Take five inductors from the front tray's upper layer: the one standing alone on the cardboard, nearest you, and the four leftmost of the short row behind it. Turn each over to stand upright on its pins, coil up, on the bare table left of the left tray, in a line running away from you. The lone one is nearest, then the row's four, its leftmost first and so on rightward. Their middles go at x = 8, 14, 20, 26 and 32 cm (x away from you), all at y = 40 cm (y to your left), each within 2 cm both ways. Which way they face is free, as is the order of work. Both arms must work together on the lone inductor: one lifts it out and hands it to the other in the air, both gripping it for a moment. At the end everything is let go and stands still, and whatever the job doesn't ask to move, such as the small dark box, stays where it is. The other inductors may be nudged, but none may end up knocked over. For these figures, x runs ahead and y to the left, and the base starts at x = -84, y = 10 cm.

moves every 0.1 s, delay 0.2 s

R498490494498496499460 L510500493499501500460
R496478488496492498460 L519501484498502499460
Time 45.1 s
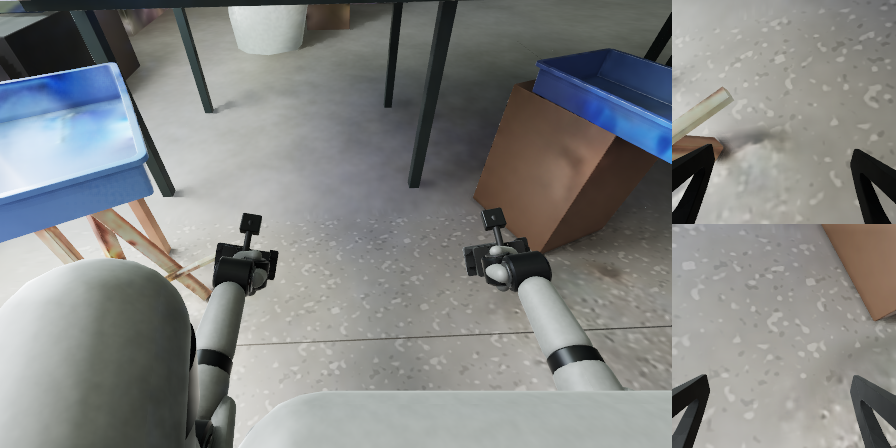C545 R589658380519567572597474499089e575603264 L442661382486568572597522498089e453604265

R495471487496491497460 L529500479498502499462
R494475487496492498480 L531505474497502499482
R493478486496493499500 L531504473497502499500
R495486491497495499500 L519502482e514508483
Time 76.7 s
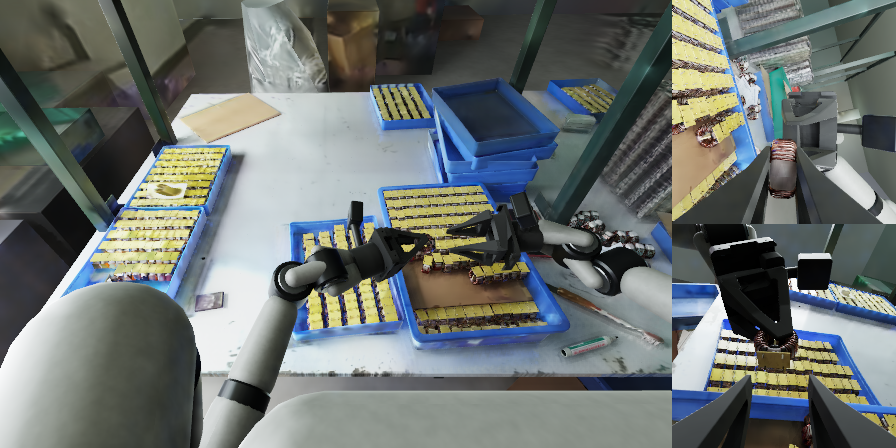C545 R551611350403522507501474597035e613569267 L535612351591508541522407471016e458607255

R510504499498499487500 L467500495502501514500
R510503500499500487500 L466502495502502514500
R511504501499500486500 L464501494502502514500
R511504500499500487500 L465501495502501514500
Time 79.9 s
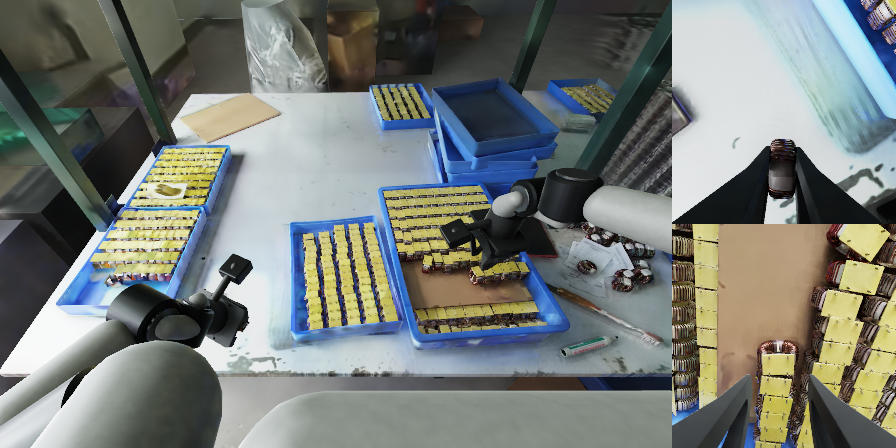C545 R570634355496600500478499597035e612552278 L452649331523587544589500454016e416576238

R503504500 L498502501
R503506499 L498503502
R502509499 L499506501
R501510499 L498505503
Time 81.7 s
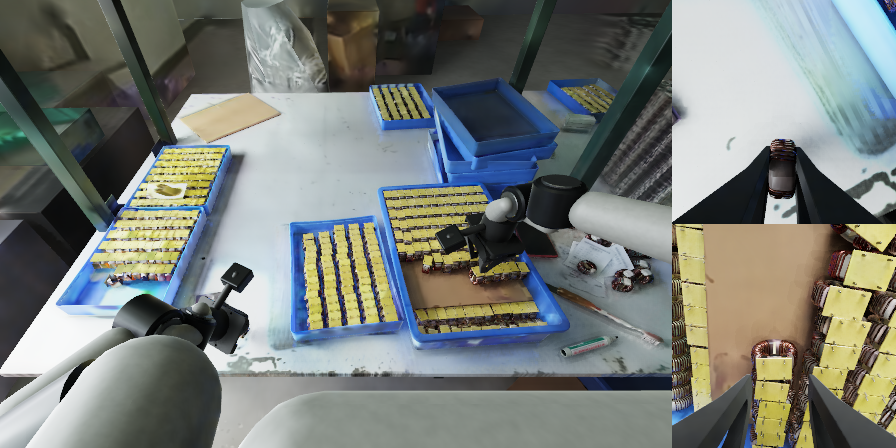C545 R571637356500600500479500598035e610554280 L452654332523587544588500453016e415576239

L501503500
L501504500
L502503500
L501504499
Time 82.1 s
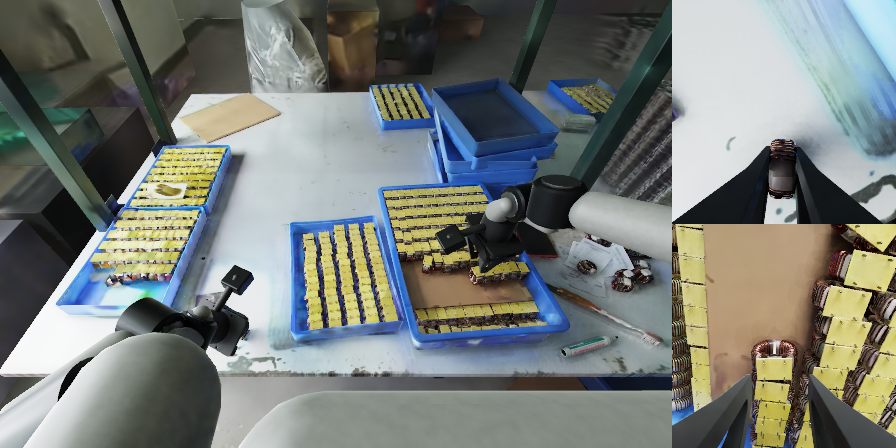C545 R571637356500600500479500598035e610554280 L451656332523587545589501454016e416577240

L501506497e499497504
L501507496e499496504
L500500500500500500500
L500500500
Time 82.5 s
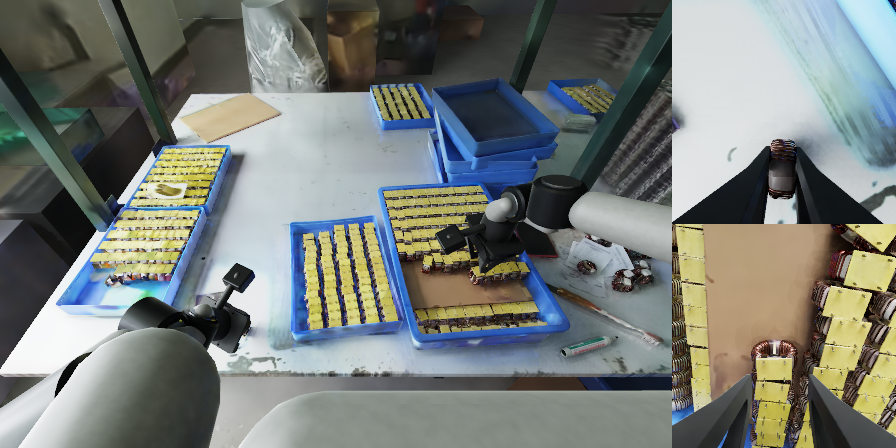C545 R571637356500600500479500598035e610554280 L452656334524585546588501453016e416577240

hold
L500501498
L500502497
L500502497
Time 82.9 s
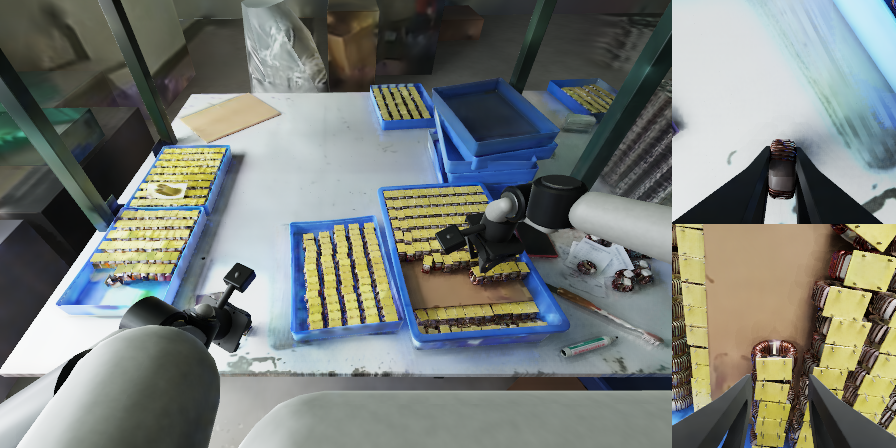C545 R572637356500600500479500598035e610554280 L452656334524585546588501453016e416576241

R499501498 L500503496499500500523
R499503496 L500502496499500500523
R499506496 L500501498499500500516
R499507498
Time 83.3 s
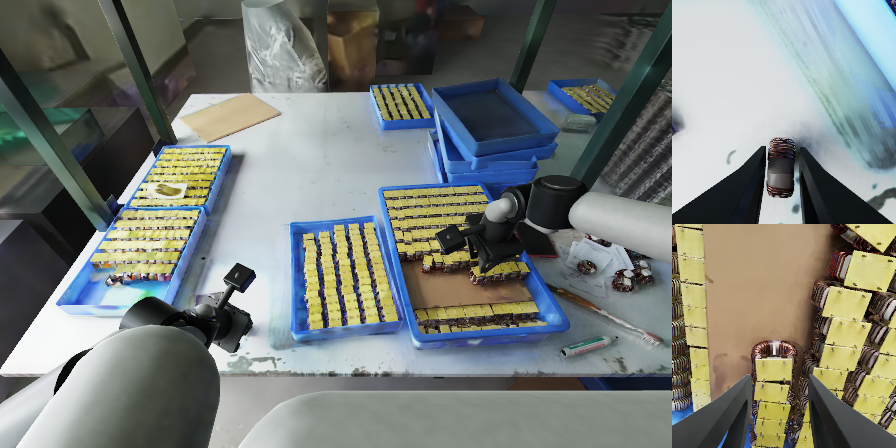C545 R571638355500600500478500598035e610554280 L452656334523586546588501453036e416576241

R499506499
R499506500
R500505500 L499495501
R499504500 L500490501
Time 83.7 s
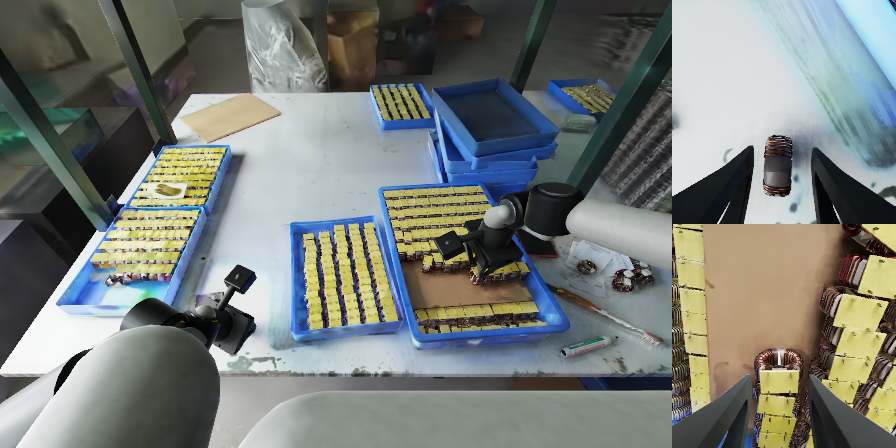C545 R571641354500600500479500598035e610556279 L452656333524586546588501453037e415576241

R499502500500499500495 L502483502
R499501500500499500495 L504477503
R499499500500500500490 L508471503500500492500e492484501
R499499500500500500490 L511466503498499485500e492484498
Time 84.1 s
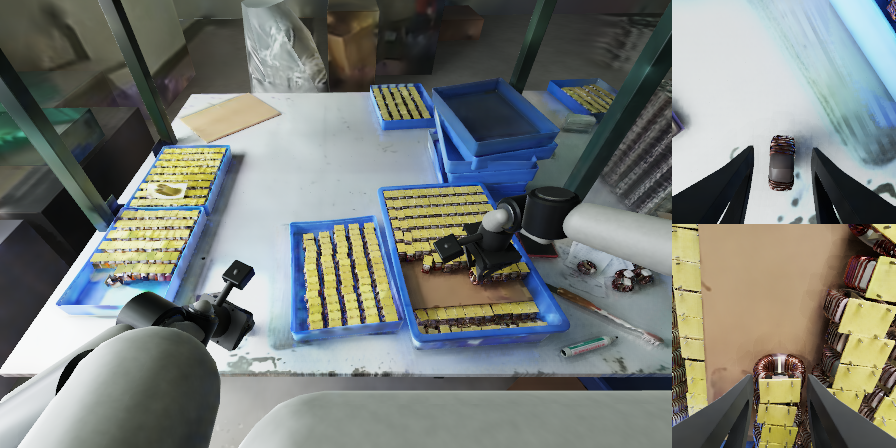C545 R571642354500600500478500598030e609556280 L453651334523586546588501453037e414574241

R499495500500500500490 L516466503497500482500
R499492500500500500490 L523468500497500481500
R499484500500500509495 L527472498496500481500
R497478499500500517495 L529472501497500481500
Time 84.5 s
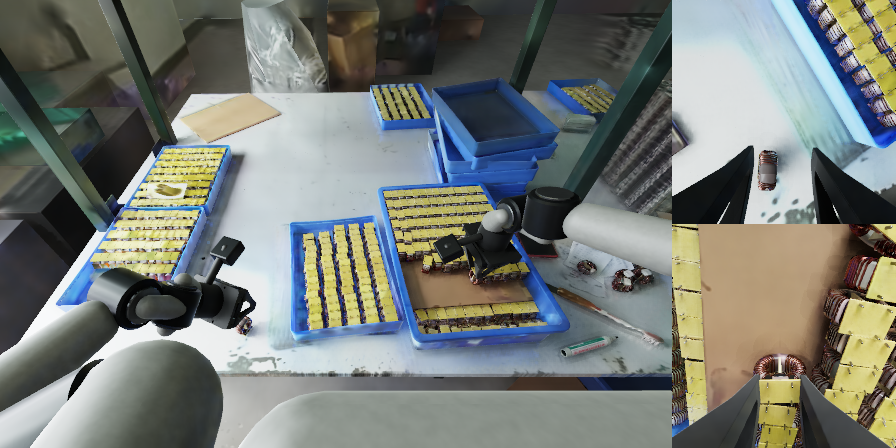C545 R571642354500600500478500597024e610556279 L457638336540580544588480456037e413572241

R502474503502502519495 L532473503497500481500
R501477501501502519505 L532471506499499481500
R496478499501500520500 L535475505498499481500
R496481497500500520500 L537479502497499480500
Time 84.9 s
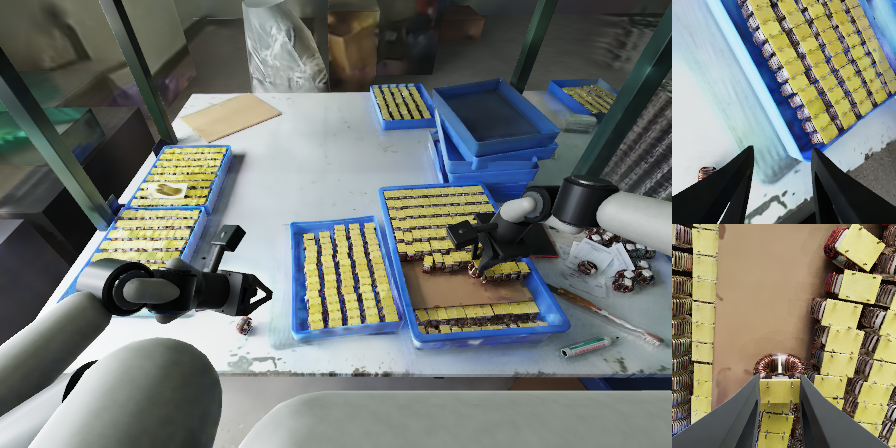C545 R570633355475597502479493598024e614553275 L468628337558569542581457459037e415575240

R498481499501501520500 L537482502497499480500
R498480500501502519500 L535481506498499481500
R495481499500501519500 L535484506498499481500
R494481499501501520500 L536483507499498481500
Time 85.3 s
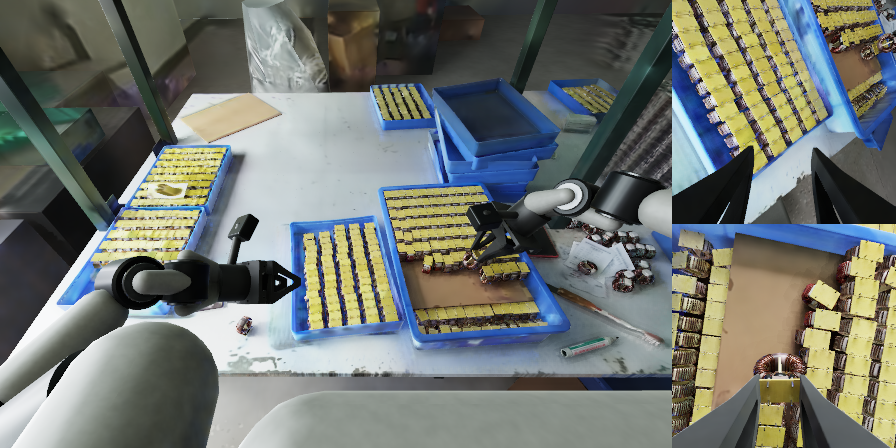C545 R566626354448586502481486597024e617552271 L483623337575554539566435463037e418580242

R493481499501501520500 L537485507499498481500
R492483498500501520500 L537486507498498480500
R489483499500501520500 L536487508498498480500
R487484498501501520500 L537486508499498480500
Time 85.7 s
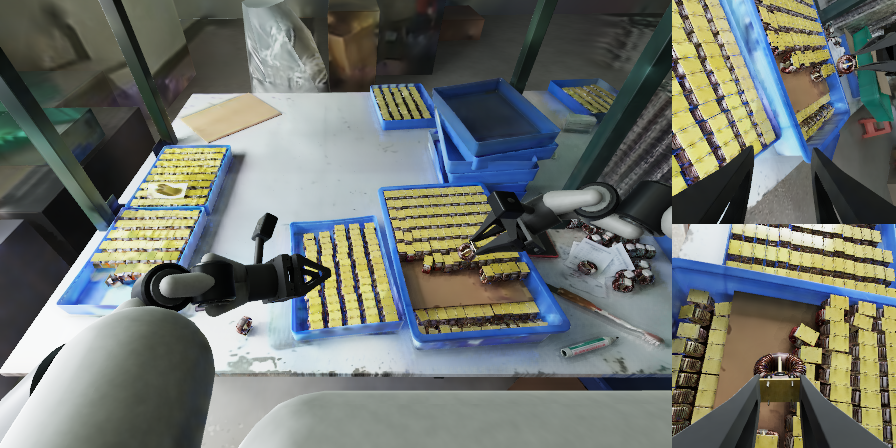C545 R563619353427568504487480597024e617554269 L497619338585536540549419467037e424587244

R483485497501500521500 L538487508499498480500
R484487497501500521500 L537489509499498480500
R483489498501500520500 L536490510499498481500
R482489497501500520500 L535490510499498481500
